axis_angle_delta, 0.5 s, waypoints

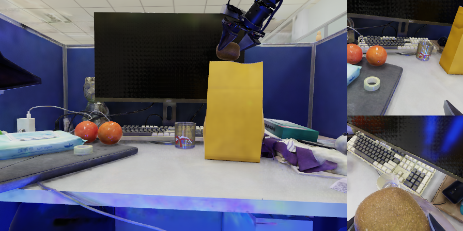R 527 -189 329, 67 44 -60, 53 -85 -2, 62. L 232 228 185, 93 -37 -5, -36 -92 16, 89. Camera -56 -20 158, 100 0 -6, 0 -100 1

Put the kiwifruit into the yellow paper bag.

right position: -0.2 0.0 0.0; rotation: -0.46 0.41 0.79 0.2; gripper: 5.5
left position: 0.0 0.0 0.0
